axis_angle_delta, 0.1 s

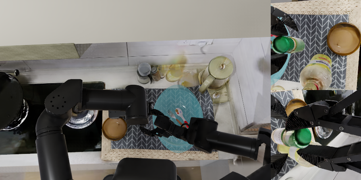R 382 -23 182, 45 67 -59, 88 -46 15, 76. L 382 -14 238, 14 -10 -99, 99 2 14, 41. Camera 52 13 1381, 38 1 -92, -3 -100 -2

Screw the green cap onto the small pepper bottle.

right gripper: 7.6
left position: -0.1 -0.4 0.0; rotation: -0.16 0.14 0.98 26.7; gripper: 0.0
